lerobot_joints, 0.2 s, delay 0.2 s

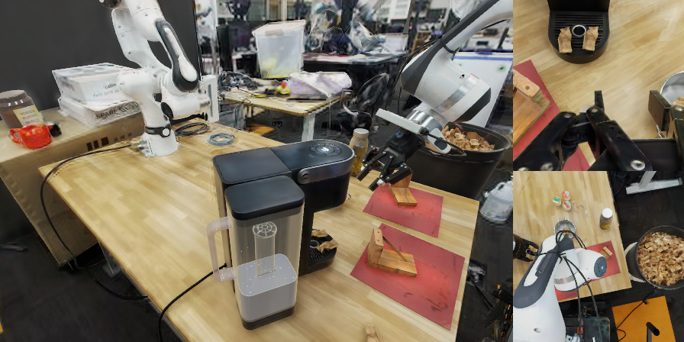R joints -25 21 11 -128 62 136 42, 555 -9 154, 25 63 -73, 94 -33 4, 49. Camera 264 598 542, 69 -52 -50, -61 -79 -2
{"j1.pos": -24.9, "j2.pos": 21.4, "j3.pos": 11.3, "j4.pos": -127.7, "j5.pos": 61.9, "j6.pos": 135.7, "j7.pos": 41.6, "grip.pos": 55}

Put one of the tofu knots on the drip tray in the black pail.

{"j1.pos": -20.6, "j2.pos": 31.8, "j3.pos": 17.4, "j4.pos": -126.7, "j5.pos": 84.7, "j6.pos": 141.6, "j7.pos": 33.6, "grip.pos": 54}
